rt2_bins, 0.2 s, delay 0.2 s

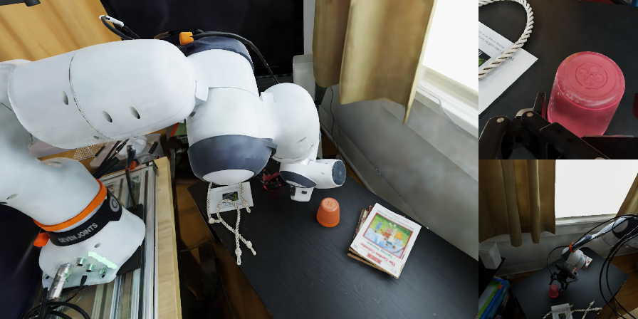R 471 254 48, -34 71 -61, 90 44 1, 88. Camera 289 -358 771, 8 73 -68, 95 -27 -18

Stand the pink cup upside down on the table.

0 133 119 154 128 128 128 1
